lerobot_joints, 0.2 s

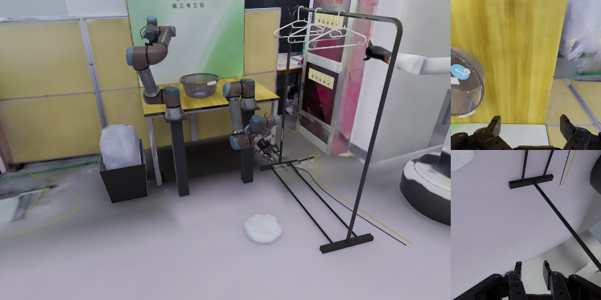R joints 91 -246 110 111 -109 -157, -642 -268 604, -85 -34 -40, 13 -87 47, 35. L joints 72 -125 111 -102 -82 -16, 379 360 1165, 46 -1 -89, 1 100 -1, 88. Camera -2193 572 1614, 84 -26 -47, -31 -95 -2
{"right_j1.pos": 90.8, "right_j2.pos": -245.9, "right_j3.pos": 109.8, "right_j4.pos": 110.9, "right_j5.pos": -109.4, "right_j6.pos": -157.3, "right_grip.pos": 40, "left_j1.pos": 71.6, "left_j2.pos": -125.4, "left_j3.pos": 111.1, "left_j4.pos": -102.0, "left_j5.pos": -82.1, "left_j6.pos": -15.6, "left_grip.pos": 100}

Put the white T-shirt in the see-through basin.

{"right_j1.pos": 94.2, "right_j2.pos": -248.1, "right_j3.pos": 99.6, "right_j4.pos": 109.9, "right_j5.pos": -95.0, "right_j6.pos": -163.0, "right_grip.pos": 40, "left_j1.pos": 71.6, "left_j2.pos": -125.4, "left_j3.pos": 111.1, "left_j4.pos": -102.0, "left_j5.pos": -82.1, "left_j6.pos": -15.6, "left_grip.pos": 100}
